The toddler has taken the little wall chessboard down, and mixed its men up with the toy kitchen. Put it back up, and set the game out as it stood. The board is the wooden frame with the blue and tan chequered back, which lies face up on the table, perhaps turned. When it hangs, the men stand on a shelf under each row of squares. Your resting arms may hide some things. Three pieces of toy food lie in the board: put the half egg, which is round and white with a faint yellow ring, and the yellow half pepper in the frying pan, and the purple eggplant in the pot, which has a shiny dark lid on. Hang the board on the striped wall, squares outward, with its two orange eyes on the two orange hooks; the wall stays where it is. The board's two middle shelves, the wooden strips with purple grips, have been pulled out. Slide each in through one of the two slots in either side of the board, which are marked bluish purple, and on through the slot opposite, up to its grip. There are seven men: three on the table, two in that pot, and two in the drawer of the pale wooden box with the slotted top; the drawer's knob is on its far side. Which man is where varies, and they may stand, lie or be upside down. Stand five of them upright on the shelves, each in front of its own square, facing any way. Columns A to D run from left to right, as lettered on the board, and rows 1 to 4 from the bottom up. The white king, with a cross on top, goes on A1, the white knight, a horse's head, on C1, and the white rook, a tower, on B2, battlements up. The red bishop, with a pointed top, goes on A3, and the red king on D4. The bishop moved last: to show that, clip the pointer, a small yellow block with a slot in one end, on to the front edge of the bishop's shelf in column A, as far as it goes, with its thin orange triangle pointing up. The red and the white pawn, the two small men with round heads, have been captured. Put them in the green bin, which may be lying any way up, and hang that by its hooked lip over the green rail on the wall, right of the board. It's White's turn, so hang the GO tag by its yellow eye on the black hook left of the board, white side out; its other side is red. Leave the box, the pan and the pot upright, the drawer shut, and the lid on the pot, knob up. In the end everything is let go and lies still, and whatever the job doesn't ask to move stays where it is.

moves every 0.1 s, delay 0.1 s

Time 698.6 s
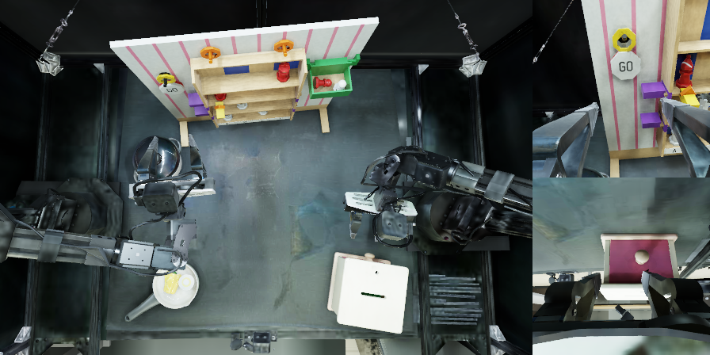C584 R563689236488564424599500484049 L460652287494506600600500506058

R498496503
R498498503
R498498502
R497498503
R497498503
R497498503
R498498503
R498498503
R498498502
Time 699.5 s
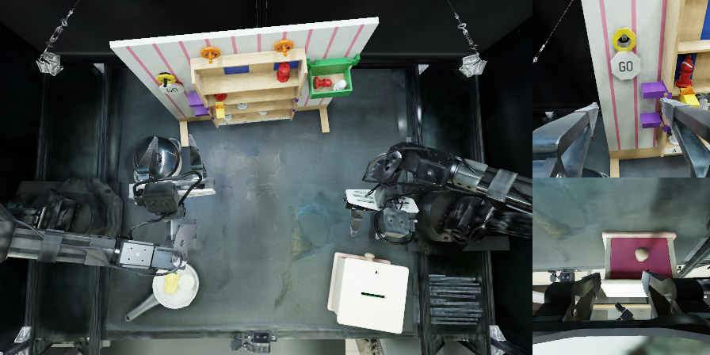C584 R563689236488564424599500485049 L460652287494506600600500506058

R498499501
R498499502
R498498502
R498499501
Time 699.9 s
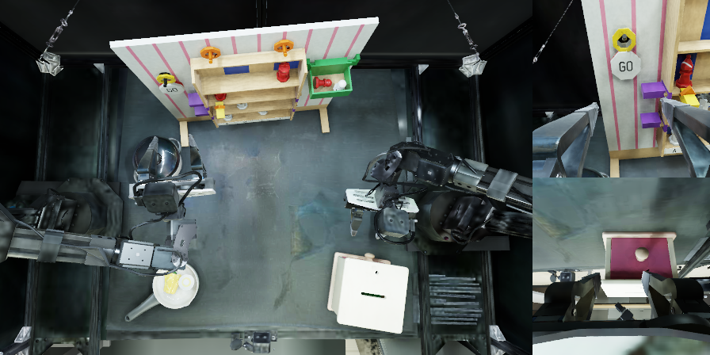C584 R563689236488564424599500484049 L460652287494506600600500506058

R498499501
R498499502
R498499501
R498499502
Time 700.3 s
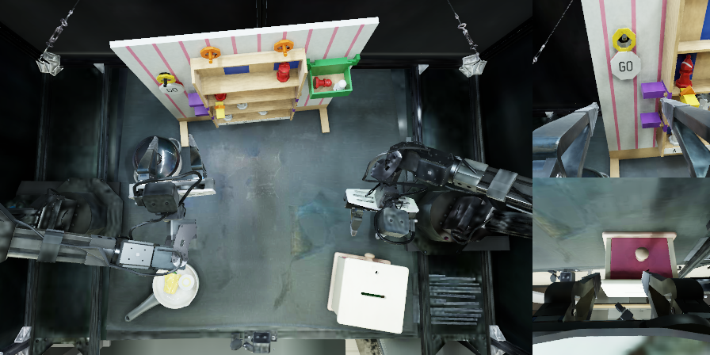C584 R563689236488564424599500485049 L460652287494506600600500506058

R498499501
R498499502
R498499502
R499499501
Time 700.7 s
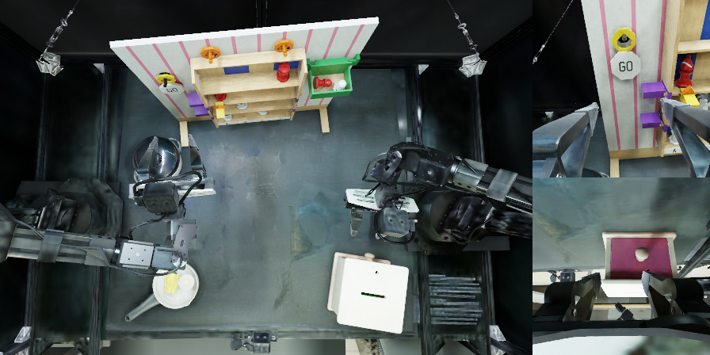C584 R563689236488564424599500485049 L460652287494506600600500506058

R498499502
R498499502
R498499502
R498499502
R499499501
done
